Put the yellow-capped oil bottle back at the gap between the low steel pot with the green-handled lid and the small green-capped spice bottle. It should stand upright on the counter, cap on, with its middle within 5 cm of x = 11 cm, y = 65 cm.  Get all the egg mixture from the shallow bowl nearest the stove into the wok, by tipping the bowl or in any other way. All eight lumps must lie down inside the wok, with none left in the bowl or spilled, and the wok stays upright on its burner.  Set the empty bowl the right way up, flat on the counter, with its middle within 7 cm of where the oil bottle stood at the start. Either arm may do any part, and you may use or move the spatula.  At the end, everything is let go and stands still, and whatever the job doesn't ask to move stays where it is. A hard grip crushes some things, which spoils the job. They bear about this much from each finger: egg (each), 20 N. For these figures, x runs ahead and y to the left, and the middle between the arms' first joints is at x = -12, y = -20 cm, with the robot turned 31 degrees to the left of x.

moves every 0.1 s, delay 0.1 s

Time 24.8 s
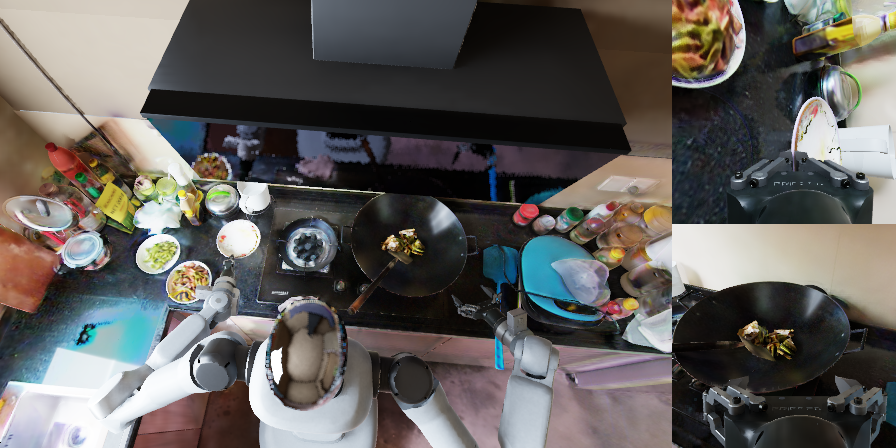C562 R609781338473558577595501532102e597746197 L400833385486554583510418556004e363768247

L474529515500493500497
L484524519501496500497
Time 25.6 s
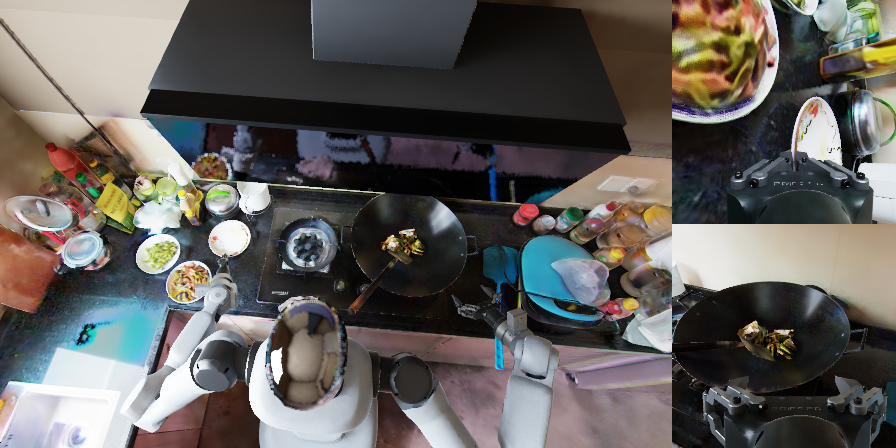C562 R609781338473558577595501532102e597746197 L389848393479555581505418557004e375784247

Le505504498
Le505504498
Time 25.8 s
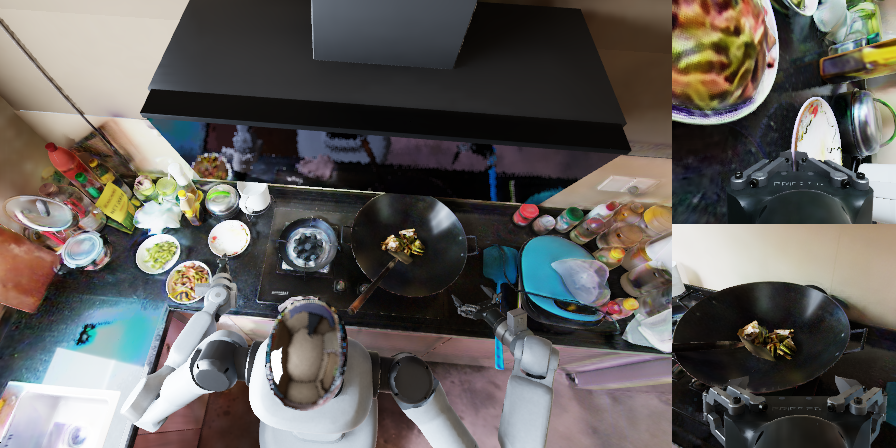C562 R609781338473558577595501532102e597746197 L389848393479555581505418557004e375784247

hold
hold
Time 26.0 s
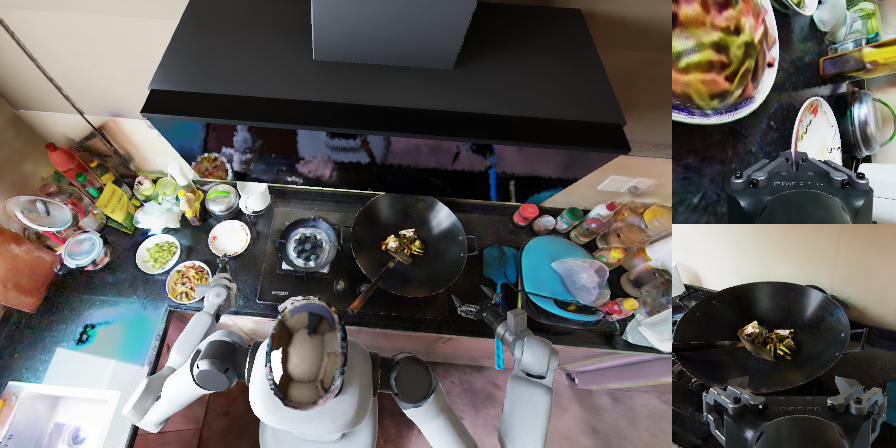C562 R609781338473558577595501532102e597746197 L389848393479554581505418556004e376785247

hold
L501501500500500500514
L501501500500500500506
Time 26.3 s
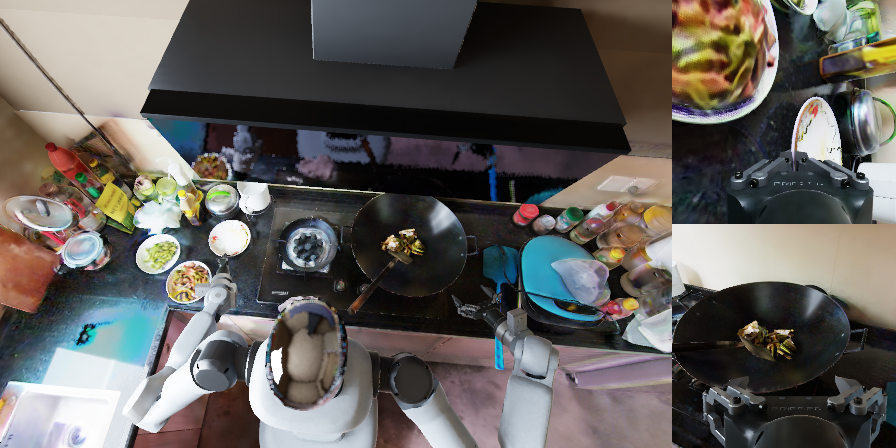C562 R609781338473558577595501532102e597746197 L389848393479554581505418556004e376785247

hold
hold
